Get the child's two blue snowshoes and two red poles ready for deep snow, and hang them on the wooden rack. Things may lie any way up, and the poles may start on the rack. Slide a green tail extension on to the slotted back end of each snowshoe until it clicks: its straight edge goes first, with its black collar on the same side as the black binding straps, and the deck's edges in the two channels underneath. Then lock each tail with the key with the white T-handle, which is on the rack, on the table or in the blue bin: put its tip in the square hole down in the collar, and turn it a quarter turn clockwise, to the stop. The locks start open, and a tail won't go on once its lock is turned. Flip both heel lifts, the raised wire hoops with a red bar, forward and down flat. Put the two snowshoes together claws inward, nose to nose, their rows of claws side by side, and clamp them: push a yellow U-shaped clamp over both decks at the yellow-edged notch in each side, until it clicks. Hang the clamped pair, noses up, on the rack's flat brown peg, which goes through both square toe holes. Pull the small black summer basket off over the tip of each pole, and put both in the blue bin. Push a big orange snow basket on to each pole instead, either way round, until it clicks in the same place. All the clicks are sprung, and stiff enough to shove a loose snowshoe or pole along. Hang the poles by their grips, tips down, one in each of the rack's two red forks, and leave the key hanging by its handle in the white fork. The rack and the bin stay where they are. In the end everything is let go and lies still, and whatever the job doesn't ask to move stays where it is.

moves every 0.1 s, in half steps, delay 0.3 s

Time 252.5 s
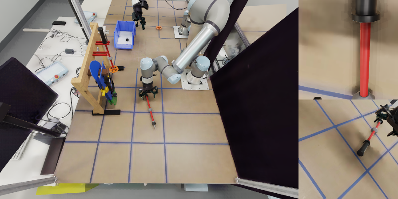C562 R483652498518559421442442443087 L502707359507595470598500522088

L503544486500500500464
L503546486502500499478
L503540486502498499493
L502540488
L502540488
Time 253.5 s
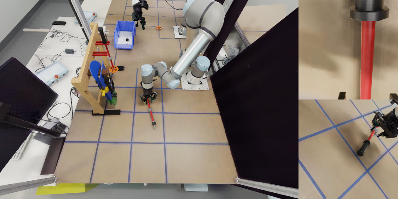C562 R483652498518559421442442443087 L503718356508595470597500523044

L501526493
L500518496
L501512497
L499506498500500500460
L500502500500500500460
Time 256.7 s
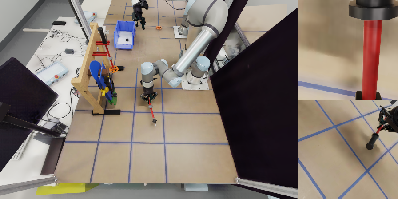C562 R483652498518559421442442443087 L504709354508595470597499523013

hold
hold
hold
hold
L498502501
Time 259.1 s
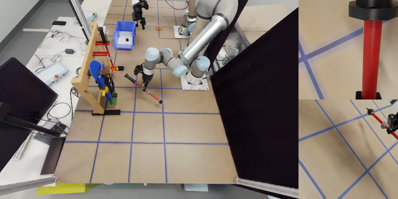C562 R483652498518559421442442443087 L492692374483597483538522590013

L484460559527442523490
L485464552526450519490
L488470544524458516490
L492476536518466512490
L495484528515476509490
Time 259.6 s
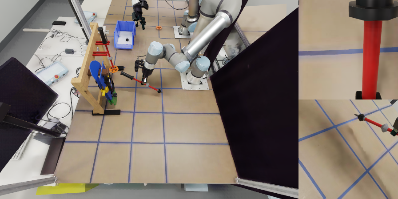C562 R483652498518559421442442443087 L489685383473596490502511599013

L497490519509484505490
L498494512505492502490
L501498506
L500500504
hold
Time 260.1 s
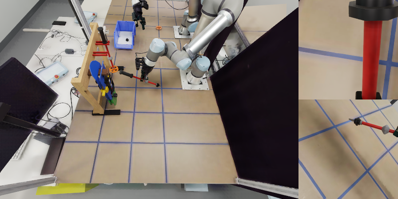C562 R483652498518559421442442443087 L487682388469595493485502599013

hold
L500500504503498501490
L498504512507494501490
L499508524512488503490
L499516539521480504490
L498524557530472504490
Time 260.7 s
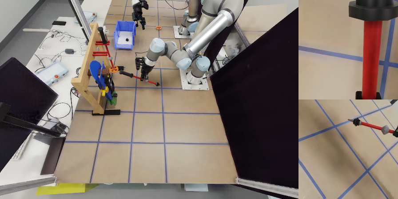C562 R483652498518559421442442443087 L487682389469595494483501599013

L499528574538464503490
L499532590548458501490
L499532605556450500490
L502532617564444497490
L502530627569438494490
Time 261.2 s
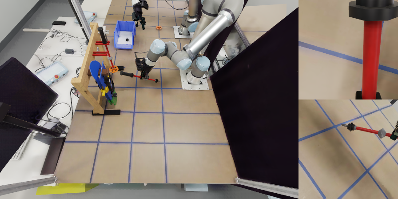C562 R483652498518559421442442443087 L487684396467594502472488595013

L505528633574434490490
L507522638579432486490
L510518639581430481490
L512510639583430475490
L513504638583432471490
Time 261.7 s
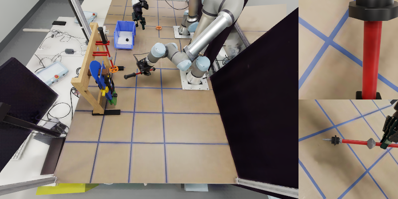C562 R483652498518559421442442443087 L487688413464591523446460574013

L514498633584434468490
L515492626583436465490
L516488619582440463490
L516484608577444461490
L516482598572450460490
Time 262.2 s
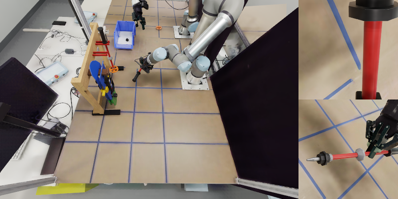C562 R483652498518559421442442443087 L488690434462580547421446528013

L516480587566456461490
L514480574559462464490
L512482562550468470490
L510486548539476475490
L508490534529482481490
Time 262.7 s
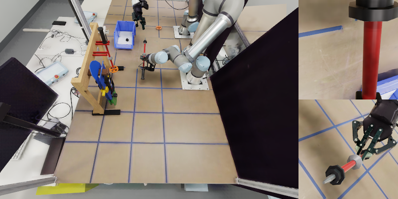C562 R483652498518559421442442443087 L490687450460565565409461484013

L505494522519490488490
L503498512510494493490
L503500507505498496490
L502502504
hold
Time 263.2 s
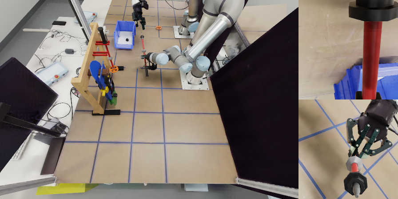C562 R483652498518559421442442443087 L491685457459557572409477466013

hold
hold
hold
hold
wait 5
R502506490500500500474
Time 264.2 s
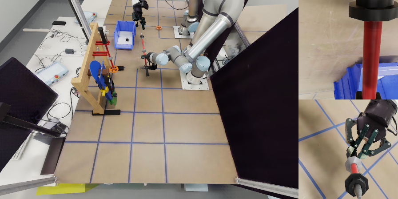C562 R483652498518559421442442443087 L492685458460556572409479465013

R505514481500500500474
R507520471500502500474
R509528466
R509530461501502497488
R509530461
R509530461
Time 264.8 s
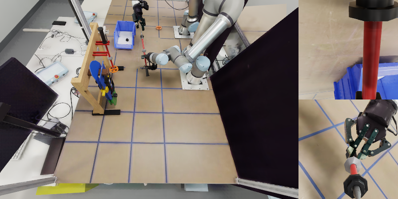C562 R483653496518559421442441444067 L492685458460556572409479466013

R509530461
R509532461
R509532461
R508526468
R507522475
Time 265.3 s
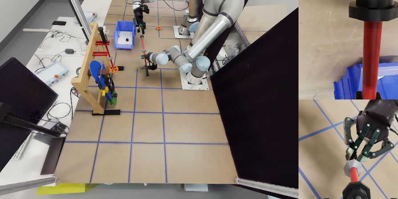C562 R484657491517559421441442444062 L492685458460556572409479466013

R506518478
R504514485
R504510489
R504508494500502500460
R503506497500502500460
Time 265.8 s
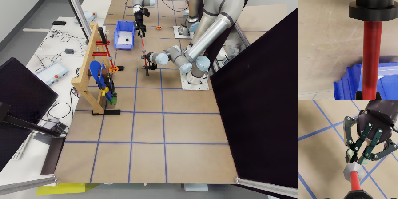C562 R485660486517559421441442444062 L492685458460556572409479466013

R502504499500500500460
hold
R500500500500500500460
R500500500500500500466
R500500500500500500467
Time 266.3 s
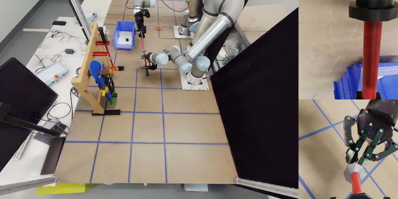C562 R486661485517559421441442444041 L492685458460556572409479465013

R500500500500500500467
R500500500500500500467
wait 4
R498492510
R495486519
R493478529
R490470537
R489466540
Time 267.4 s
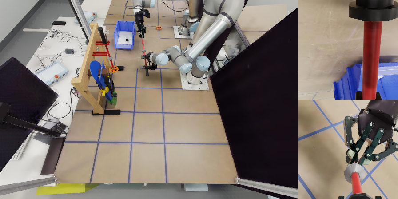C562 R486661485517559421441442444033 L492685458460556572409479465013

R490468537
R488468538
R488466538
R489466540
R489464540
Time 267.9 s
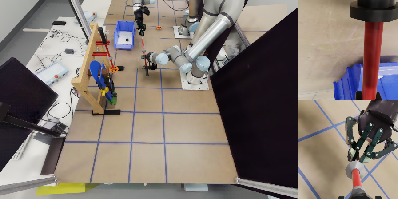C562 R485658490518559421440443444033 L492685458460556572409479465013

R489464540
R490466537
R493474529
R493482520
R497488512
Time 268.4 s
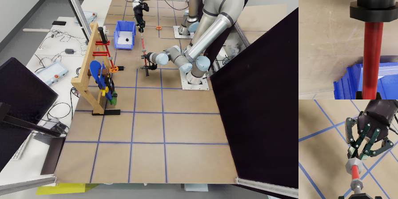C562 R484654496518559421440443444033 L492685458460556572409479465013

R497492508
R497492503
R497494503
R496494502
R498496501
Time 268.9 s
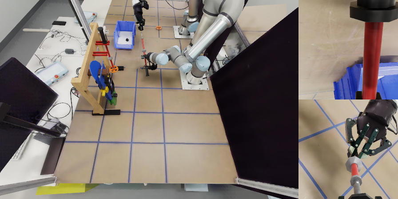C562 R483652498518559421440443444033 L492685458460556572409479465013

hold
hold
hold
hold
hold
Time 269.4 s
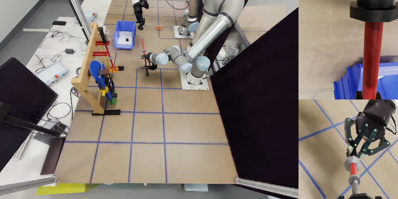C562 R483651499517559421441442444033 L492685458460556572409479465013

R495508504503500501490
R480528513511498504490
R454558530522494510490
R425594554533490516490
R397628579547486523490
R371656605558482529490
R351674629566478533490
R380638606554482525490
R372642622559480525490
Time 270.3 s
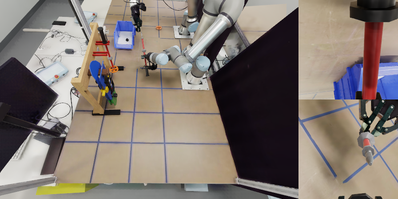C562 R475661504515570430446446435033 L492685458460556572409479465013

R365644636563478525490
R352650657569476525490
R383618628554480520490
R384612635555480518490
R389602632555480516490
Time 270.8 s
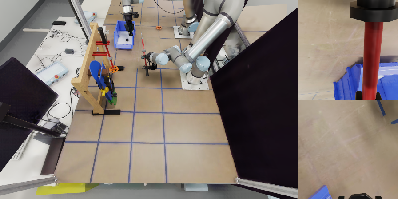C562 R455683522509590457461463415033 L492685458460556572409479465013

R393594631554480514490
R403582620549482512490
R427562594538486508490
R453542564526492504490
R473526538514496503490
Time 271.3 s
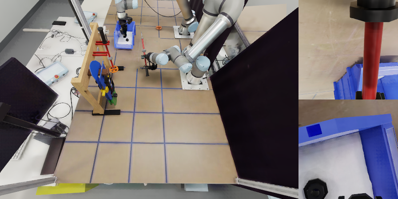C562 R437700543503599486474487404033 L492685458460556572409479465013

R486516519507498501490
R493510509
R498506505
R499504503
R501504502
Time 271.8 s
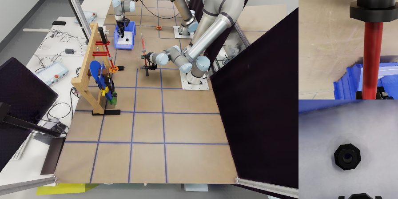C562 R430706552500600499478499402033 L492685458460556572409479465013

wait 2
R500514500
R500524500
R502536499
R502544499
R502548499
R502548499
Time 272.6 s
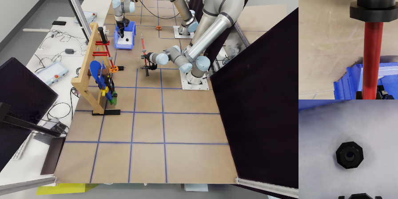C562 R429708553500600500478500402033 L492685458460556572409479465013

R502542499
R502536499
R502532499
R502524499500500500517
R502516499500500500517
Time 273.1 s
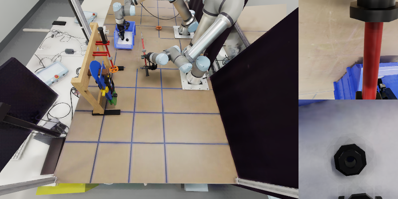C562 R429714553500600500478500402033 L492685458460556572409479465013

R502508499500500500517
R502504499500500500517
R502490499500500500525
R502478499500500500510
R502466499500500500510
